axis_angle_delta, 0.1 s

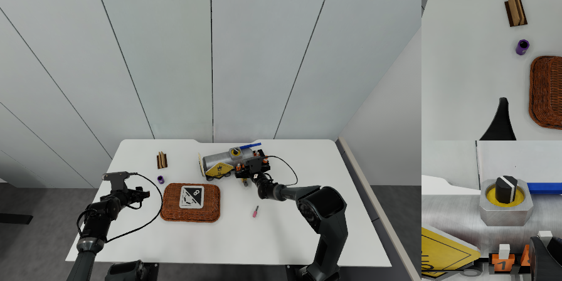R 452 -131 151, 87 24 -44, 27 -96 0, 9. L 257 343 255, 60 7 -79, 12 -99 0, 60. Camera -60 24 955, 63 2 -77, 1 -100 -2

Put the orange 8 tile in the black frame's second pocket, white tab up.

right position: 0.1 0.0 -0.5; rotation: -0.10 0.98 -0.16 0.5; gripper: 0.0
left position: 0.0 0.0 0.0; rotation: -0.87 -0.47 0.16 0.1; gripper: 6.0
